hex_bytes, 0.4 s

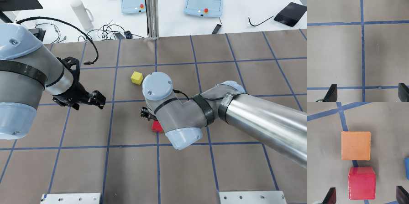R -6 610 184, 0 100 0, 97 0 -23, 87. L -260 474 198, 0 100 0, 100 0 2, 88. Camera 694, -5 91 41, 100 5 0

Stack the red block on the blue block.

8098057F28087FF7F9004800800800800800800009
